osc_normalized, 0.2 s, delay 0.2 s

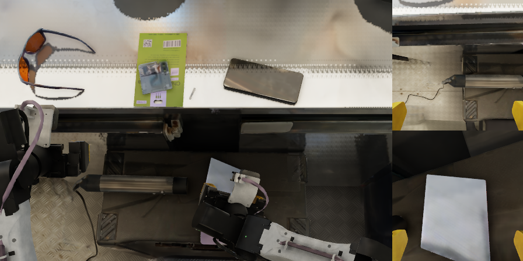R 230 1 74, 66 9 -74, -18 -95 -27, 94. L 266 355 311, 47 2 -88, 0 -100 -2, 94. Camera 32 11 1111, 33 7 -94, 2 -100 -7

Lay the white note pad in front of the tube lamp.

[0.061, 0.020, -0.068, 0.010, -0.003, 0.002, -1.00, 0.000, 0.000, 0.000, 0.000, 0.000, 0.000, -1.00]
